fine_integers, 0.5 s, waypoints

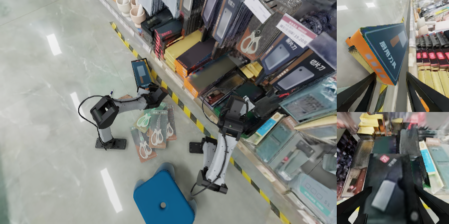R 163 -424 270, 48 -55 -68, -76 -65 -1, 75. L 381 64 110, 85 29 -45, 52 -27 81, 61. Camera -112 -104 964, 35 4 -94, 5 -100 -3
16323,-42441,27002,23797,-10969,10405,7475,38122,6423,11013,17646,15840,13410,6108

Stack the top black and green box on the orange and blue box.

20313,-35439,29470,25457,-8060,11208,6234,34223,6625,17749,19092,14047,15040,6152
